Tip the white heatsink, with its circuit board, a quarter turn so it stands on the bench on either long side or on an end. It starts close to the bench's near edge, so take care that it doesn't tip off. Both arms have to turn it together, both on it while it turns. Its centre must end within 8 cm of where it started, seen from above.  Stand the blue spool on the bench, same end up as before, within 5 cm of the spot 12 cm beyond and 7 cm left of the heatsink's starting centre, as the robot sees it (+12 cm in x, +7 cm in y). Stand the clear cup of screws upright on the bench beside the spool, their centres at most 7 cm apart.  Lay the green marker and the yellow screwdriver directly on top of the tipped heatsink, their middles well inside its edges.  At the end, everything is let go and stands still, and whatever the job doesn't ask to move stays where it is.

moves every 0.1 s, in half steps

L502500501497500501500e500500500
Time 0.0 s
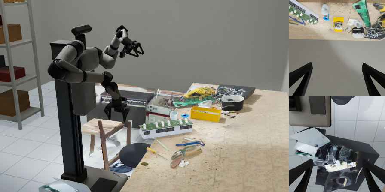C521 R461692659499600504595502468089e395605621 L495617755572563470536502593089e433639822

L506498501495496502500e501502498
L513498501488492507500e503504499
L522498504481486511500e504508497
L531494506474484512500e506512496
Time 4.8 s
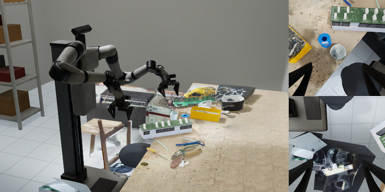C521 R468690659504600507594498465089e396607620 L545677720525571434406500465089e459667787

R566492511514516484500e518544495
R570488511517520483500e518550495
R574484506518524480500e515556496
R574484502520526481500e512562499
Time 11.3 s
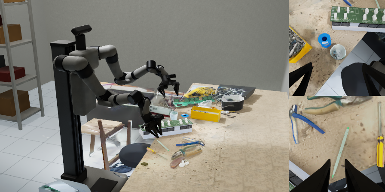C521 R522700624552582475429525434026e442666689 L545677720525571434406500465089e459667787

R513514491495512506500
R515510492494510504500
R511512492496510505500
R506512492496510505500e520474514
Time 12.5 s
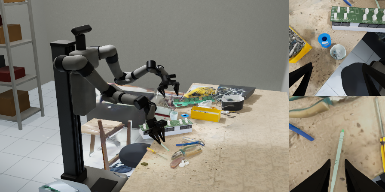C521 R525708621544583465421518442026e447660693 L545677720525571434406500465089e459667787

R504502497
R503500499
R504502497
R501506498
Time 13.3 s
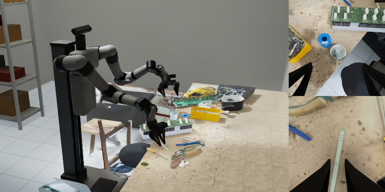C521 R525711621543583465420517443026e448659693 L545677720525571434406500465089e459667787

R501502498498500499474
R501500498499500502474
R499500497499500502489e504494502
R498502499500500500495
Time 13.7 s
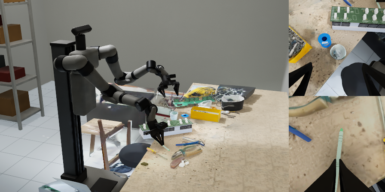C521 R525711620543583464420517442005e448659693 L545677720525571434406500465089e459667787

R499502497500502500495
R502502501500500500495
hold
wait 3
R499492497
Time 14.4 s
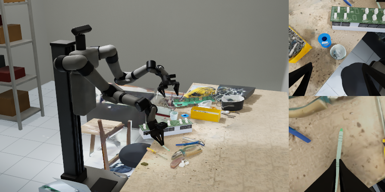C521 R525711620543583464420517443005e448659692 L545677720525571434406500465089e459667787

R496482494
R491464476499494502495
R484450459498490504495
R485452453495492502495
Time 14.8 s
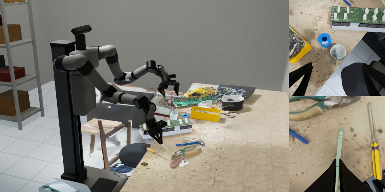C521 R523706616543584466422516440005e448659689 L545677720525571434406500465089e459667787

R491466463496494500495
R492482474497492501495
R490484475496492503495
R490482475497492501495
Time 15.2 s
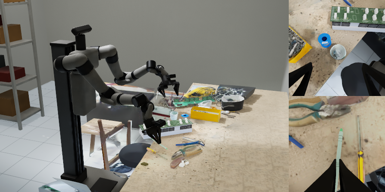C521 R520703610543584467424514436005e446661684 L545677720525571434406500465089e459667787

R493478472497494501495
R493478472497494501495
R492484474497492501495
R490494473499492502495
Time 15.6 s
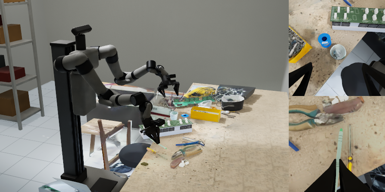C521 R518700604544583466427511433005e444662678 L545677720525571434406500465089e459667787

R490496473499494502495
R490494473499492502495
R490494473499492502495
R489496473499492502495
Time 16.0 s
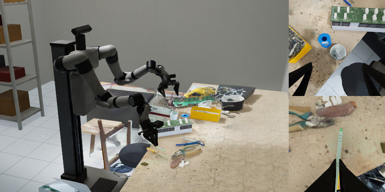C521 R516700599544584467429509430005e442663672 L545677720525571434406500465089e459667787

R492494479499492502495
R492500479499494502495
R494508480500494500495
R496512480500494500495
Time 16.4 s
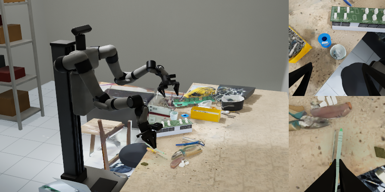C521 R513702595544585469432508427005e439663666 L545677720525571434406500465089e459667787

R494510480499494502495
R498504481498494499495
R500500482496494498495
R500502487
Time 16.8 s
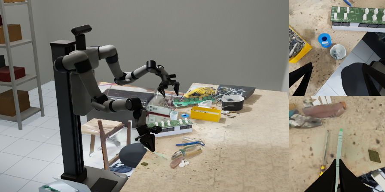C521 R512704591544585470434507425005e437664663 L545677720525571434406500465089e459667787

R502504492
R503504495
R504508497501496498495
R503508495
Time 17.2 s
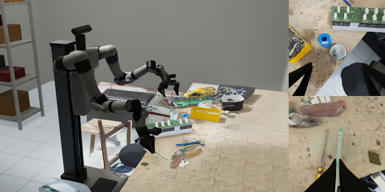C521 R512706590544585470436507424005e437664662 L545677720525571434406500465089e459667787

R501508494e504498502
R502506496e505498504
R500506496
R504506497
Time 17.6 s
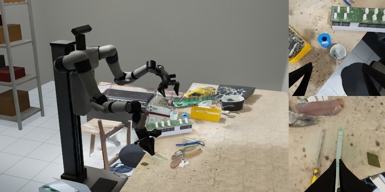C521 R511707589544585470436506423005e437664662 L545677720525571434406500465089e459667787

R501508498
R502504496500498500495
R504504497
R503506499
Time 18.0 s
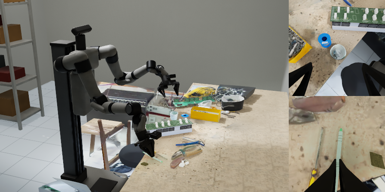C521 R511710589544585471437506423005e437664662 L545677720525571434406500465089e459667787

R504502495
R504504497
R501504498
R501502498
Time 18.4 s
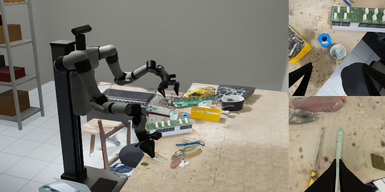C521 R512711589544585471437506422005e437664662 L545677720525571434406500465089e459667787

hold
hold
hold
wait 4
R500500500500500500515 L504498491499500502460
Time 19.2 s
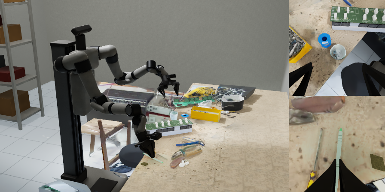C521 R512711588544585471437506423006e437664662 L545677720525571434406500465082e459667787

R501500498500500500515 L507496481501500503460
R500498500500500500512 L510498474504500502460
R500496500 L511500472504498500460
R500494500 L515504474502496501461
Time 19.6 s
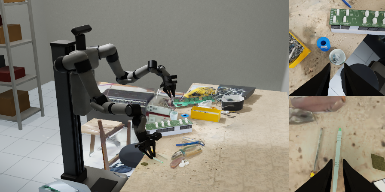C521 R512711589544585471437506423019e437664662 L546677715524573435406500465013e463665784

R500494500 L513504473502498501476
R502492501 L512504475504498502500
R502494501 L509502482
R501492503 L510504483
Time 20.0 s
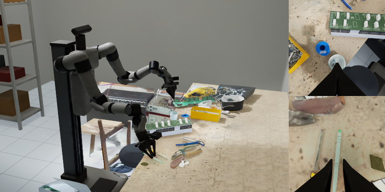C521 R512710588545584471437506423019e437664662 L548678710524574437407499464000e466663781

R500490504 L511512481504498502500
R500486504 L508514473505498503500
R501486507 L510510474
R502486510 L512508475504498500500
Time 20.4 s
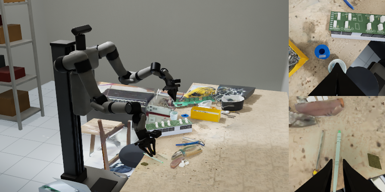C521 R512708588545584470437507423019e437664662 L550681706523576439407499463000e468662777

R501488507 L510512474
R501490507 L509508476504498502500
R503490512500496500500 L510510478
R503486517500494500500 L508514477504498502500
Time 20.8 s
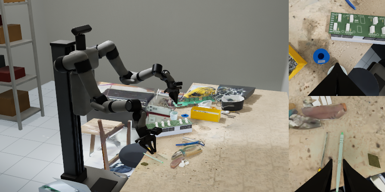C521 R512705589546584470437507423019e437664662 L551683702523577441407499463000e470661773

R501488521501492503500 L509518476
R496492518501494503500 L510514474504500502500
R499490517499494502500 L510514474504500500500
R500490518499494502500 L509510471504500500500
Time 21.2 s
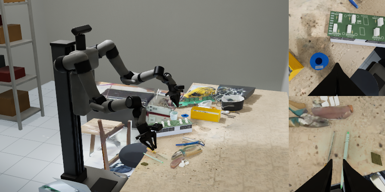C521 R513701593547584472441506419019e435665661 L553687697522580444408498461000e472660768

R500492518 L509510476
R501490521501492503500 L510512478503500499500
R503492526501486503500 L508518477504500500500
R502490528499486502500 L506520474
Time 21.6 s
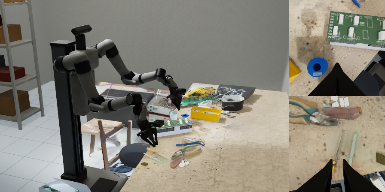C521 R515698597548584475446506416019e433666660 L555691693521581446408498461000e473659764

R499492526499488502500e487508494 L507518475503500499500
R502494529501486503500 L509516476
R500496520501490503500 L506512478503500499500
R499496517499490502500 L503508484
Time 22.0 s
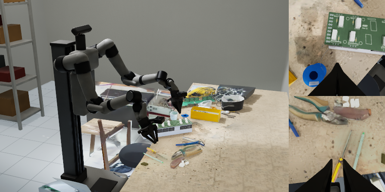C521 R516696602550584479454505412019e431667659 L556694689521582448408498460000e474658759

R500494524499486502500 L505506489
R504494535501484503500 L504510491
R502494529499486502500 L504510491
R502494529499484502500 L504508491503500499500
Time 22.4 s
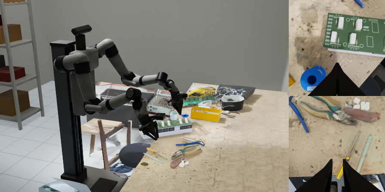C521 R517694606552584482462504408019e428668656 L556696688521583448408498460000e474658758

R499500522501490503500 L503506495
R498500519501490503540 L502500496
R502496525501488503540
R504494533499484502540
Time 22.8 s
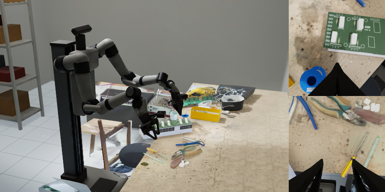C521 R518693612553584487471504404058e426667653 L557697688521583449409498460000e474658757

R503494530499484502537
R503492530499484502525
R500496520499490502510
R501494521499490502500
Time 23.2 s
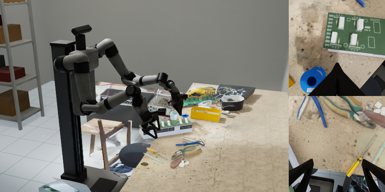C521 R518692616553584491480503402088e424667651 L557697687522583449408499460000e474658757

R502494528501488503500
R504492533501484503500
R506490529500484500500
R504492529497486501500
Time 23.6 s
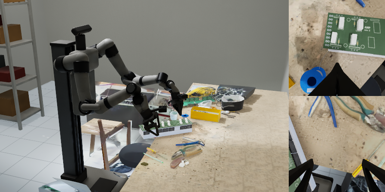C521 R519691622553584496489502401088e423665648 L557697687522583449408499460000e474658757

R503496521499490502500
R505494522500488500500
R504492524498486499500
R507494532499484502500
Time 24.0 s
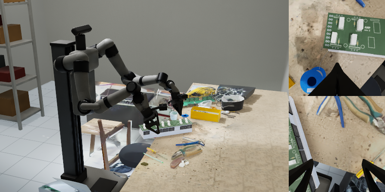C521 R520690627553585500497502400088e422664646 L557697687522583449408499460000e474658757

R509492533500484500500
R509488528498484499500
R504494520498488499500
R505494522498488499500
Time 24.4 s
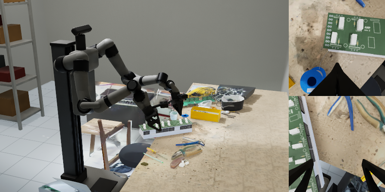C521 R521689631553585504506501400088e422662644 L557697687522583449408499460000e474658757

R505494527497486501500
R508494535499482502500e499480479
R510492531500484500500e499478479
R508492521496486498500
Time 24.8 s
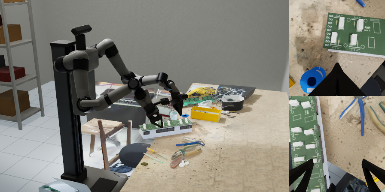C521 R523687638552585510517502401088e422660642 L557697687522583449408499460000e474658757

R502500514497490501500
R502502519497492501500
R506498525499492502500
R507500532500490500500
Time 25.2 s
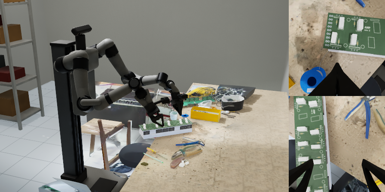C521 R524687642551585511522500402088e422658641 L557697687522583449408499460000e474658757

R507498532500490500500
R506500534500488500500
R506498534500488500500
R506496520500494500500
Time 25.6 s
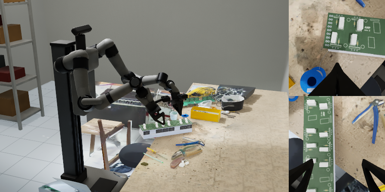C521 R525687647550585514528500404088e423657641 L557697687522583449408499460000e474658757

R504502520
R504506524500496500500
R503510526e506496501
R504508520e506494501
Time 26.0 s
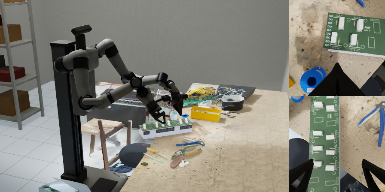C521 R525688651550585516529500404088e424657641 L557697687522583449408499460000e474658757

R505506518
R505504513
R506506516
R504506515499498502500
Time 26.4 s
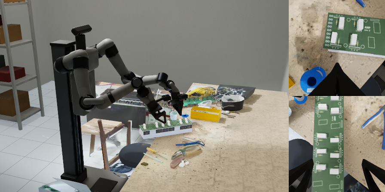C521 R526689654550585516530501405088e425657642 L557697687522583449408499460000e474658757

R501508512
R502504510
R503504508
R501504507
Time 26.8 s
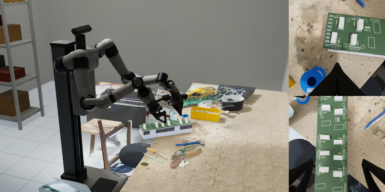C521 R527689656550585517531501405088e426658643 L557697687522583449408499460000e474658757

R501508507
R501508507e500496496
R500510509e500494496
R502510510
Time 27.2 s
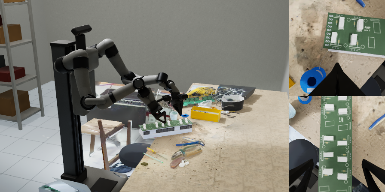C521 R527691658549585517531501405088e426658643 L557697687522583449408499460000e474658757

R504508502
R502508505
R500508509
R503506508
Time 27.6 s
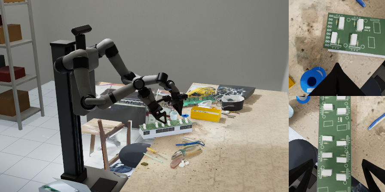C521 R527691658549585516530500405088e426658644 L557697687522583449408499460000e474658757

R502506505
R499506502
R499504502
R499504502
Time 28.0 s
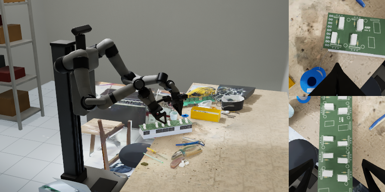C521 R527692659549586516531501405088e426658644 L557697687522583449408499460000e474658757

hold
hold
hold
R501506503 L501504498
R502514505 L502510496
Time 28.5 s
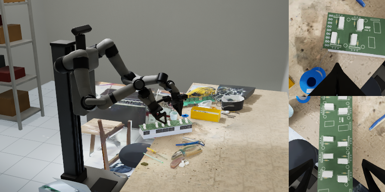C521 R528692659550585516531500405088e426658644 L557697687522583449408499460000e474658756

R502524505 L501520494
R500530504 L502524492
R501526503500502500500 L501524494
R503524504 L501522494
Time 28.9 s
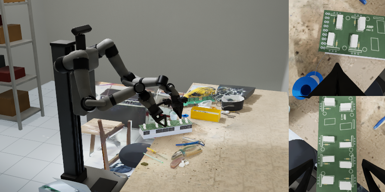C521 R528697660550585516530500405088e426660646 L556702685521583449408499461000e474658754

R503522504 L503520495
R501522503 L504518497
R502518501e500494496 L504514500
R502516501e501492494 L504510502
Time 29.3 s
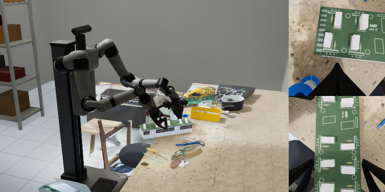C521 R529702661550585515530500405089e426661647 L556705684521583449408500461000e473659753

R501512503 L504506502
R502512496 L504506502
R501512498 L505508503
R501508498 L504506502
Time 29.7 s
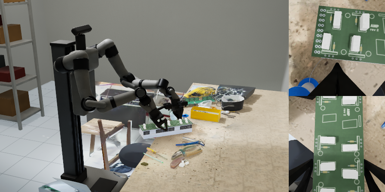C521 R529704661550585516530500405089e426661647 L556706683521583449408499461000e473659752

R501508498 L505502504
R501510498 L505498504
R499508497 L504498506
R501504498500500500471 L505498503
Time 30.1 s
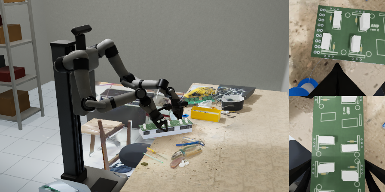C521 R529705661550585516530500405089e426661647 L556706683521583449408499461000e473659752

R500502500500500500471 L505500498
R498502499500502500479 L505500494
R498502499500502500479e500490491 L506496492
R499502497499500502479e501488489 L509492491
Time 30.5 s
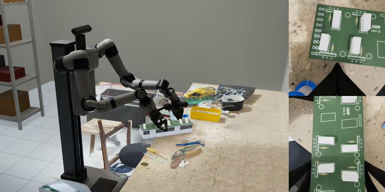C521 R530705661550585515529500404082e426661646 L557707682521583449408499461000e473658750

L508494493
L507494490
L506494487
L504492486
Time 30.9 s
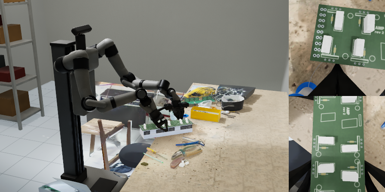C521 R530705660550585515530499405082e426660646 L558708682521584450409499460000e474657749

L504490486
R498502504 L503490488
R496502503 L502490490
R496502503 L502490490
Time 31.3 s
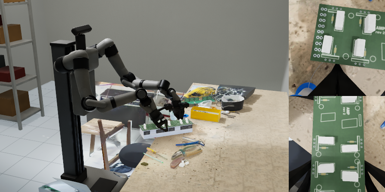C521 R530705660550585515530499405082e426660646 L558708681521584450409499459000e474657749

R498502504 L501490489
L501490489
L502492490
R498502504 L502492490
R500494504 L502488492
R503488508 L502484492
R505480509 L501482494
R506470510 L502476496
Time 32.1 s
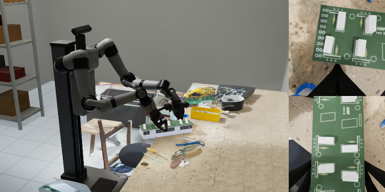C521 R529705660549586514529499404082e426659646 L558707681522584450409499459000e474657749

R512460512 L503474499
R517462515 L501482498
R524452516503498493490 L499482497
R526444515503496493490 L498480499
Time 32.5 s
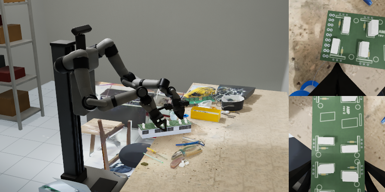C521 R528704660546588513529500404082e427659646 L558705682522584450409500459000e474657749

R530434516502494490490e521468488 L498476499
R532436517503494488490e519470489 L496480498
R535434510501484487490 L490480502498494499500
R536432508503474488490 L483480508499488502500
